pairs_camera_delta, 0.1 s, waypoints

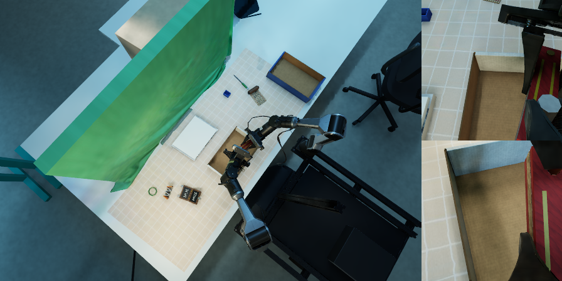R 192 32 1110, -62 58 53, -60 -79 15, 30. L 154 49 1047, 33 -52 79, 86 51 -2, 14. Camera 1218, 0 -21 -98

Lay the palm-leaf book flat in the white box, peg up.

R: position x=+0 y=+0 z=+1 rotation rx=+0.2 ry=+0.3 rz=-0.3 grip=-30 | L: position x=-4 y=+8 z=+16 rotation rx=-1.6 ry=-0.9 rz=-0.6 grip=-14
